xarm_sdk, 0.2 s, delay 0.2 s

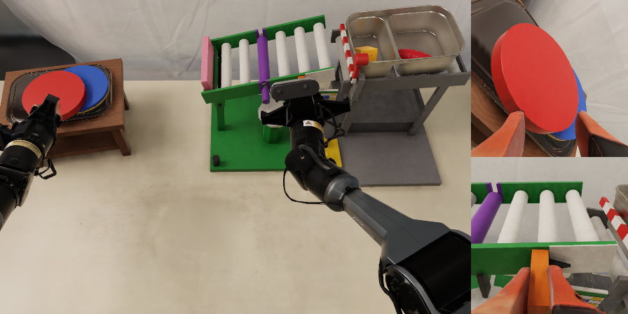R 514 -152 236, 96 -10 -28, -2 -97 26, 15. L 472 351 223, 91 7 -41, 39 -53 75, 39. Camera -2 -8 849, 51 -1 -86, -2 -100 0
right.set_servo_cartesian([514.2, -152.0, 236.5, 136.6, -67.7, 39.9])
right.set_gripper_position(123)
left.set_servo_cartesian([472.0, 350.7, 223.5, 118.8, -30.9, 79.0])
left.set_gripper_position(320)

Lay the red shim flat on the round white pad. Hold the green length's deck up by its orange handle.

right.set_servo_cartesian([514.2, -148.9, 240.0, 129.8, -65.7, 47.2])
right.set_gripper_position(0)
left.set_servo_cartesian([449.8, 355.5, 208.2, 93.8, -3.4, 95.9])
left.set_gripper_position(316)
